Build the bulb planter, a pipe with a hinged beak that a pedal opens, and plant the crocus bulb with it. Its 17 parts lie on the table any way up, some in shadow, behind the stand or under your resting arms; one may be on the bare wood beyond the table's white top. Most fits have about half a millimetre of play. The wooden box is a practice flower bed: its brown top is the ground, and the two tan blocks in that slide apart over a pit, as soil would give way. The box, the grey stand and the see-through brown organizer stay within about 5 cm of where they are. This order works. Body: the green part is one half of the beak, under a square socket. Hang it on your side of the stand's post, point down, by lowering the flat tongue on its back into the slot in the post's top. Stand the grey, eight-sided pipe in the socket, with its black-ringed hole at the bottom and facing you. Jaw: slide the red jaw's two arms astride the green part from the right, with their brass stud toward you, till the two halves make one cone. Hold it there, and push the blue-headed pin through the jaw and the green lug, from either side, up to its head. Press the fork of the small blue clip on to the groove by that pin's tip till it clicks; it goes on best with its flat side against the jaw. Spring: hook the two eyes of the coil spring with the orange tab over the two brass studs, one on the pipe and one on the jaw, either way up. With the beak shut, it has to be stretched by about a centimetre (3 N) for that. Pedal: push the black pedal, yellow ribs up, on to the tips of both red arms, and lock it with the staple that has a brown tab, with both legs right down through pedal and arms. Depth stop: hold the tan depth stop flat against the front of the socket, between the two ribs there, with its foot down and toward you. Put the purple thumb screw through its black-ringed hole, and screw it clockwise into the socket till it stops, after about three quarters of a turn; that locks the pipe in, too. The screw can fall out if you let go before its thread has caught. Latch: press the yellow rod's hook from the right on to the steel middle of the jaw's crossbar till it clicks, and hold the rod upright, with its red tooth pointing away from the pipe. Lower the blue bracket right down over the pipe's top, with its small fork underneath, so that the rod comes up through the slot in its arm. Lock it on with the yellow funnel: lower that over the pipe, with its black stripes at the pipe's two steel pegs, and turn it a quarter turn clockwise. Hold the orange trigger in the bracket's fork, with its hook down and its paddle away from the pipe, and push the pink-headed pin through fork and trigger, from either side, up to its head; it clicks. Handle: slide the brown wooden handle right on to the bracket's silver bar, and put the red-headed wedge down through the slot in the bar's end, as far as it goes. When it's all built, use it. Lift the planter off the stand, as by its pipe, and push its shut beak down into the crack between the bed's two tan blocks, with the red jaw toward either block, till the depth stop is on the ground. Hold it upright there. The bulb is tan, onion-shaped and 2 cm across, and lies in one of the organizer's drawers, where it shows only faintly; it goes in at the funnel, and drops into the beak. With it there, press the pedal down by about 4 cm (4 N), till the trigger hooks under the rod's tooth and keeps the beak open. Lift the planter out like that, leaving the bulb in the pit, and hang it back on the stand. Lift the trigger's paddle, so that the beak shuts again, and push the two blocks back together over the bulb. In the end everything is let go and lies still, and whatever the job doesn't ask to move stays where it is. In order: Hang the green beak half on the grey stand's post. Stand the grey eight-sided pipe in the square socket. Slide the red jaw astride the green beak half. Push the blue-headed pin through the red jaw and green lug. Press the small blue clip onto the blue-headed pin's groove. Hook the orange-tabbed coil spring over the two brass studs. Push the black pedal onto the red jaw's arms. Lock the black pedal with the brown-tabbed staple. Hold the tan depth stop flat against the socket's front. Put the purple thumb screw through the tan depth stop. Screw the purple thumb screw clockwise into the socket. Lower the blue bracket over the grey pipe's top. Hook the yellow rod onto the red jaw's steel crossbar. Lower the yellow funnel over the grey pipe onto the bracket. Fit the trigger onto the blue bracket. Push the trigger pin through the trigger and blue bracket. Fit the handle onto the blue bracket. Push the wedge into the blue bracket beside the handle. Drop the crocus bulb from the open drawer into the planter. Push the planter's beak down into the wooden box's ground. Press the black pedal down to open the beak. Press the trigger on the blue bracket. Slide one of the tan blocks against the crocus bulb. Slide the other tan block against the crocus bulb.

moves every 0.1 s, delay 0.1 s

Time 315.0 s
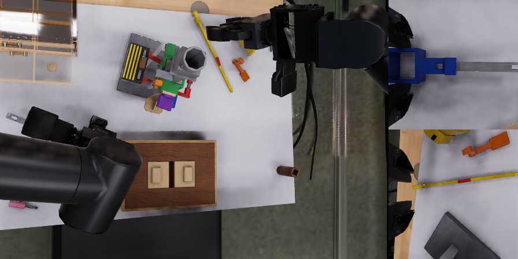C572 R578693316468591528411482458030e647603243 L507712247490599503536501593050e456597237

R499500509500498492500
R500499508500498492500
R500499508500498491500
R499498508500498490500
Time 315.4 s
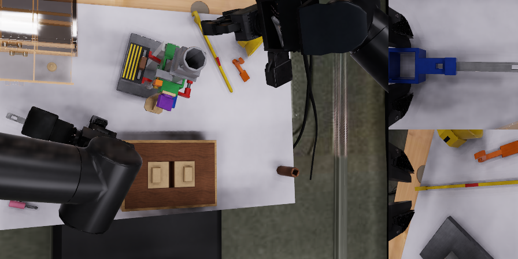C572 R576693319478594526411492455030e637601248 L507712247490599503536501593050e456597237

R500498508500498490500
R501499506500499494500
R502499503
R504500501
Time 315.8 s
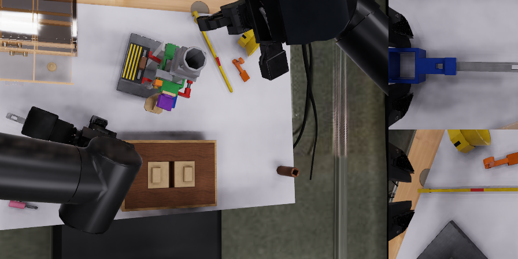C572 R576693321486595526412500453030e630600250 L507712247490599503536501593050e456597237

hold
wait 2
R502515497
R503527494
R503531490
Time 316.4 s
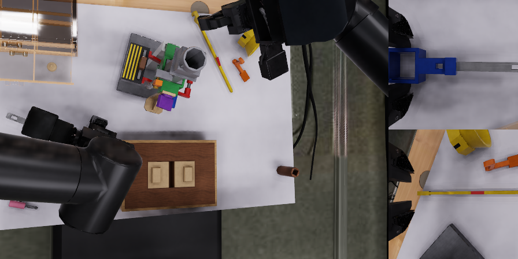C572 R577697321486595527412501453030e630601250 L507712247490599503536501593050e456597237

R501525494
R499520498
R499518500
R499514500
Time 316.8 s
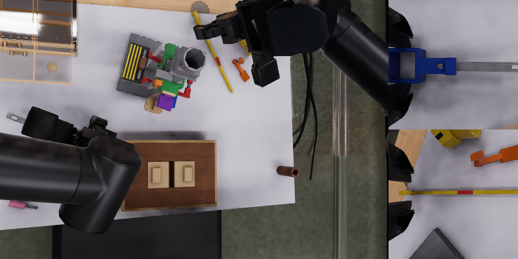C572 R577705320486595526412500453030e630606250 L507712247490599503536501593050e456597237

R499511500499500500500
R499509501
R499509501
R500509501
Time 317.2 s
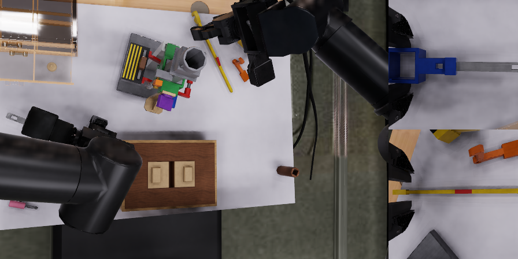C572 R577709320486596526412500453030e628608250 L507712247490599503536501593050e456597237

R498509501
R499508502
R499505501
R500503500
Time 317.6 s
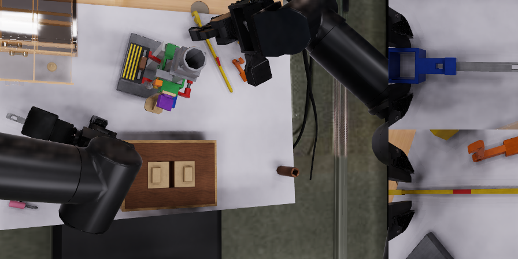C572 R577711321486596525412500453030e627609250 L507712247490599503536501593050e456597237

hold
hold
R499501500500500500471
R499501500500500500471
